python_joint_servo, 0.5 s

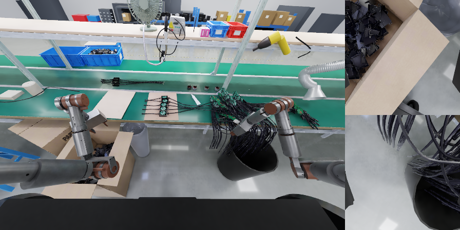R joints -79 52 103 -119 42 116 -19, 572 -446 125, 26 1 -96, 62 -77 16, 72. L joints -113 -107 75 -120 23 121 -24, 571 447 125, 26 0 -97, 59 -79 16, 72. Torso joints 547. Base. Head 0 49. Camera 150 0 720, 68 -3 -74, 0 -100 4
right.servo_j([-1.373, 0.915, 1.791, -2.079, 0.727, 2.030, -0.330])
right.gripper.move(0.072)
left.servo_j([-1.977, -1.859, 1.312, -2.096, 0.401, 2.119, -0.422])
left.gripper.move(0.072)
torso.move(0.547)
base.move(0.000, 0.000, 0.000)
head.move(0.000, 0.850)

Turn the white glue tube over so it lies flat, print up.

base.move(0.024, 0.008, 0.001)
head.move(0.000, 0.847)
